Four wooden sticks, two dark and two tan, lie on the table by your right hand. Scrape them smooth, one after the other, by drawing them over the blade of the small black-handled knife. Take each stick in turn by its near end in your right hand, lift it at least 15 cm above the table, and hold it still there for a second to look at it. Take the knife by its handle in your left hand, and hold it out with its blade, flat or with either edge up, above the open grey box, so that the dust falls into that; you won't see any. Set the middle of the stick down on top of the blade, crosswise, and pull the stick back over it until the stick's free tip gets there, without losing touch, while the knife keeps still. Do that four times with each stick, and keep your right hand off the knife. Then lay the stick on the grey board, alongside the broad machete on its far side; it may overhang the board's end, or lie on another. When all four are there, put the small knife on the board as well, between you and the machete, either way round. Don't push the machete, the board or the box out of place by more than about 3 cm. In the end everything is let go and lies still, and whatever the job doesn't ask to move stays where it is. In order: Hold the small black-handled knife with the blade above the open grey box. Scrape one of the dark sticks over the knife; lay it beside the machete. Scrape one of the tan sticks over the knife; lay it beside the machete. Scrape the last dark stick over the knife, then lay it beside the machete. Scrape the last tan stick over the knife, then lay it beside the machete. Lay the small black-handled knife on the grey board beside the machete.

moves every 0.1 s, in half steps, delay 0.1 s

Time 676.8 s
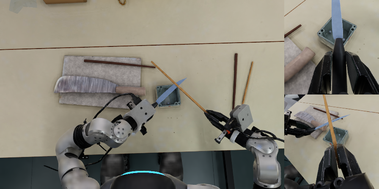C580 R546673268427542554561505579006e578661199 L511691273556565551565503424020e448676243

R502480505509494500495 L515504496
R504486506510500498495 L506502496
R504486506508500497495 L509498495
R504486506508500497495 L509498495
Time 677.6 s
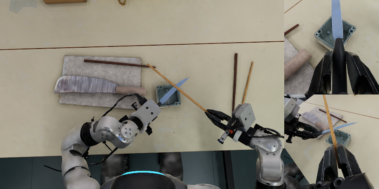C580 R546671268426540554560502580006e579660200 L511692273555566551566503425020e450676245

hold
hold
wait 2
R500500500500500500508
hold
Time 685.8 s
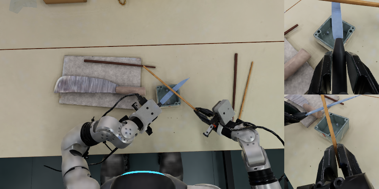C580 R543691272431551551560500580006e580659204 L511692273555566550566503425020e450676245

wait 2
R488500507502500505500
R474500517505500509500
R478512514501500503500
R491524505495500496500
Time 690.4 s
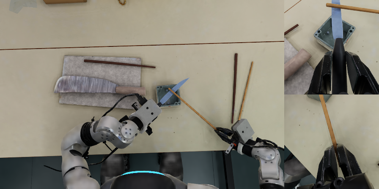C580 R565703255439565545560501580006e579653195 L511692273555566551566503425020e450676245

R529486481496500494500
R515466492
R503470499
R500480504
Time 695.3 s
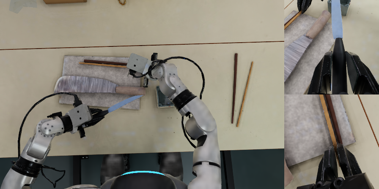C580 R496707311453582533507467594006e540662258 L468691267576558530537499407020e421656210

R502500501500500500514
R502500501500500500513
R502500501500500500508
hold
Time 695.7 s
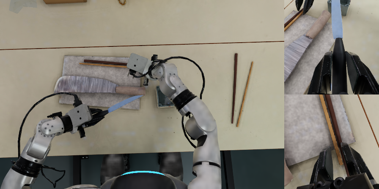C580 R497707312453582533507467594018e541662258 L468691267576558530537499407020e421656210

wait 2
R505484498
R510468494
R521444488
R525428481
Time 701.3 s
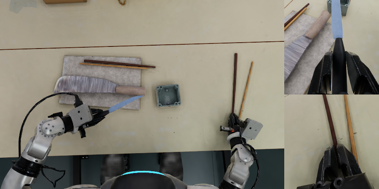C580 R580712270509555583599501489006e557682193 L470691268575559531538501407020e421657212

R471392500502486501495 L582502506496482500490
R449374504509464500495 L589508500494480499490
R428384503513444502495 L582516495490482502490
R418402501516430503495 L572518493489484504490
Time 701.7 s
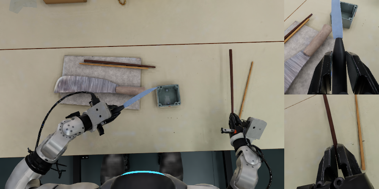C580 R571693269488554584599502513006e563677193 L486689272570558542550502413020e425664221

R416414500515424505495 L566518492491486505490
R416418500517422506495 L560518491493488505490
R420420500517422506495 L556516494493488505490
R425424499517426506495 L554514495494490504490
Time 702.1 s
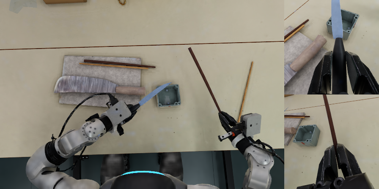C580 R556680269448547571582504557006e571671196 L498690272566559547557502418020e434672231

R429426499518430504495 L553512496494490504490
R446446496513448504495 L552512498496488505490
R465460499509464504495 L557510496496490505490
R483476499505482503495 L553510496497490505490
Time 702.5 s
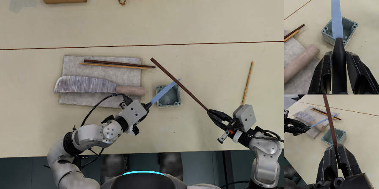C580 R547673268429542556562502578006e576667201 L506691273562560551563501422020e443677238

R495484502506492501495 L546508497497492505490
R499488502506498501495 L529506496e524500516
R500488504506500501495 L516502494e506496510
R500490504 L508500493
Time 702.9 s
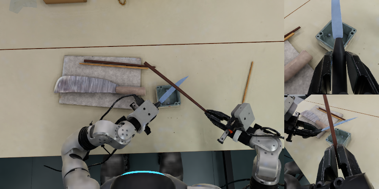C580 R546672268427542553560502580006e576667203 L511692274558562553566503425020e449679241

R501490503 L508498493
R503490504 L508498493
R501492503 L508498493
R501496503 L507498495
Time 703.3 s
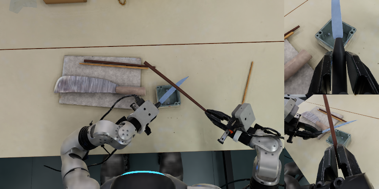C580 R546671268426541554560501580006e576667203 L511692273558562553566503425020e449679241

L506496496
L504498497
hold
hold
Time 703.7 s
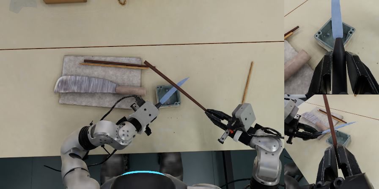C580 R546671269426540554560501580006e576667203 L511692273558562553566503425020e449679241

hold
hold
R500500500500500500508
hold
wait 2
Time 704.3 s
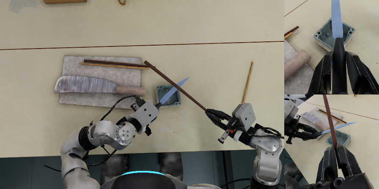C580 R546671269426540554560501580006e576668203 L511692273558562553566503425020e449679241

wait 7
R489536508
R479570516
R472578522
R467568522
R478552514
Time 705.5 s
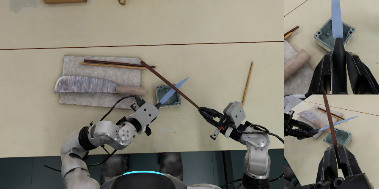C580 R542681272426539554560501580006e573671203 L511692273558562553566503425020e449679241

R486546507
R495538502498500495500
R496534500495500491500
R503520493496498494500
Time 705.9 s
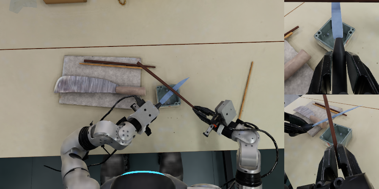C580 R541688273427542554560501580006e572673203 L511692273558562553566503425020e449679241

R511510487
R526506477499498497500
R536508471
R548510465498500495500
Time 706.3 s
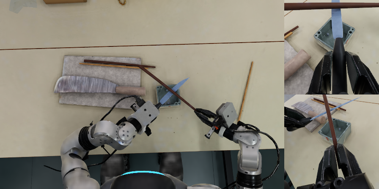C580 R544690270427543553560502580006e572673201 L511692273558562553566503425020e449679241

R554510462
R559512455498500495500
R565514453
R565516451500500496500
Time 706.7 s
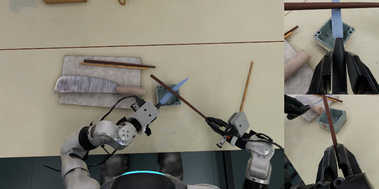C580 R554692262428545553560502580006e572670196 L511692273558562553566503425020e449679241

R565518451498500495500
R563518452498500495500e510472483
R557518454498500495500e513468486
R548510461497500496500
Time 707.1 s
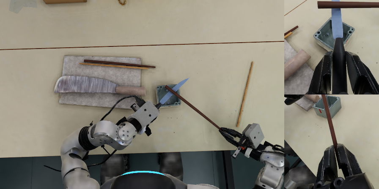C580 R566695254430549552560500580006e572668193 L511692273558562553566503424020e449679241

R541506466
R524484478
R511466487e515454487
R465460521e517450488
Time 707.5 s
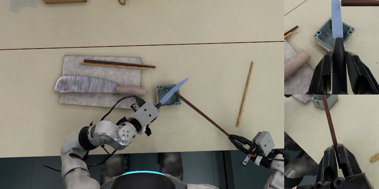C580 R571693250431551551560501580006e574663192 L511692273558562553566503424020e449679241

R426464553
R393474575503498508500
R383482577501500507500
R387492574500500509500
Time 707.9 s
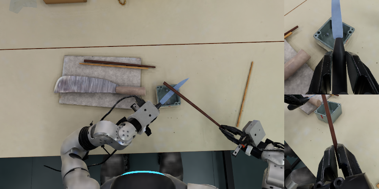C580 R557688262430548553559498580006e577659195 L511692273558562553566503424020e449679241

R393502566498500508500
R423512545497502507500
R446520525494500504500
R474528508493500501500
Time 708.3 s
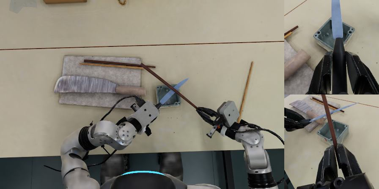C580 R542688273429545553560499580006e579662203 L511692273558562553566503424020e449679241

R487530500
R504522491497502496500
R514510489
R527508480498500495500
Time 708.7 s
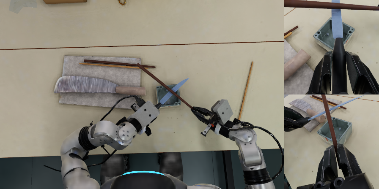C580 R541691272429546553560502580006e578663203 L511692273558562552565503424020e449679241

R537508473
R548512465498500495500
R554512462
R559514460499500493500
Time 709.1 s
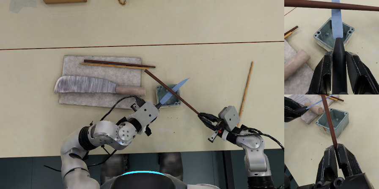C580 R550694265430549552560502580006e578661197 L511692273558562552565502424020e449679241

R565516458499500493500
R566518454499498493500
R567520452498500495500
R563518452496500494500
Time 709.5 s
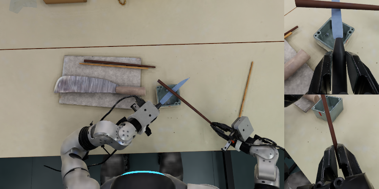C580 R561697258431552551560501580006e576660194 L511692273558562552565502424020e449679241

R559516455496500494500
R552510461496500494500
R547508463496500494500
R527486475495500496500
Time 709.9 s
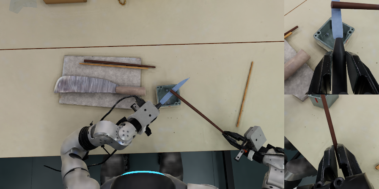C580 R570698252433555550560500580006e576659192 L511692273558562552565502424020e449679241

R513468486
R465460521
R428462552505500504500e513468506
R397472572505500507500e516480523
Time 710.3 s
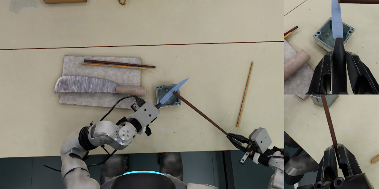C580 R566692255434556550559499581006e577656193 L511692273558562552565502424020e449679241

R385482578504500511500
R388490573501502512500
R396498565499502511500
R435506533497502507500
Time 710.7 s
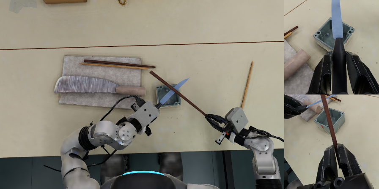C580 R547688270431550552559497581006e580656200 L511692273558562552565502424020e449679241

R472512507494502504500
R495510493495502502500
R497504496
R497502496
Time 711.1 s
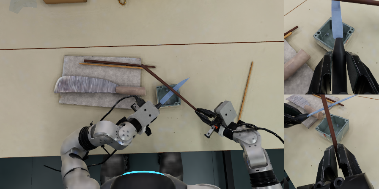C580 R543690271431550552560500580006e580657203 L511692273558562552565502424020e449679241

hold
hold
hold
hold
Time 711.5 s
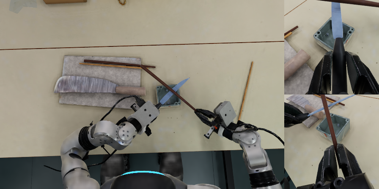C580 R543690271430550552560500580006e580658204 L511692273558562552565502424020e449679241

hold
R489500510503500504500
R475502519505498509500
R479514516500498504500
R493528505495500496500
R508524493495500493500
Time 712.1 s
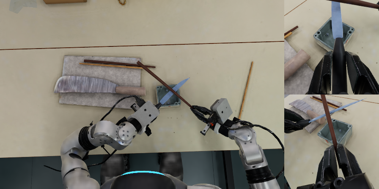C580 R539691273428547552559502580006e580659205 L511692273558562552565502424020e449679241

R517512488496500494500
R529508481498500495500
R538508476499500493500
R550512471500498491500
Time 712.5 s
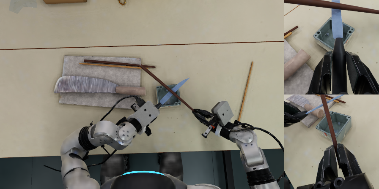C580 R544693270430550551560503580006e580658202 L511692273558562552565503424020e449679241

R556514467500498491500
R561518460500498491500
R565520458498498490500
R565520456498498490500
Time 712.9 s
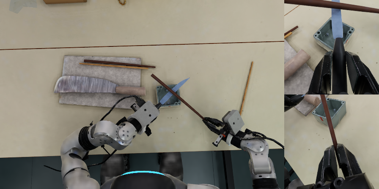C580 R553697262432554550560503580006e579657197 L511692273558562552565502424020e449679241

R567520457498500490500
R565518458495500491500
R560518458495498491500
R554512462495498491500
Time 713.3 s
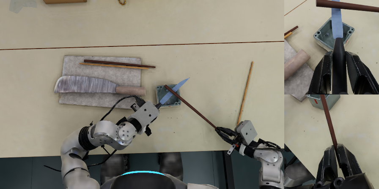C580 R564700255434558548560501580006e578656194 L511692273558562552565502424020e449679241

R549508463495500493500
R531486477496500494500
R514466489
R466458524502498501500
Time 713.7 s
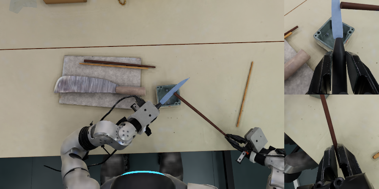C580 R570699250437561547560501580006e578655193 L511692273558562552565502424020e449679241

R429462555504498506500
R399472576506500510500
R389480580506502512500
R389488573504500511500
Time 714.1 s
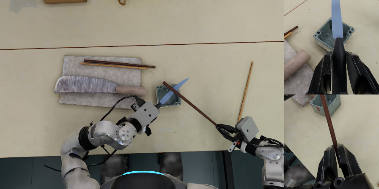C580 R555692263434556550559498581006e580653197 L511692273558562552565502424020e449679241

R396494563501500512500
R426508542497502510500
R450516525495502506500
R478528509495502502500
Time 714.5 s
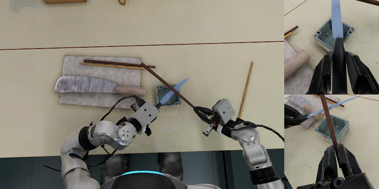C580 R541691274431551551559500580006e581656206 L511692273558562552565502424020e449679241

R488530501496500498500
R506524492495500496500
R519512489498498495500
R532512480496500494500
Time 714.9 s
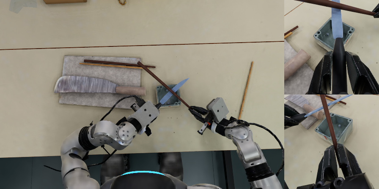C580 R541694272431552550560503580006e581657206 L511692273558562553565503424020e449679241

R541512475497500492500
R548514470498498490500
R555514469499498488500
R561516465499498488500
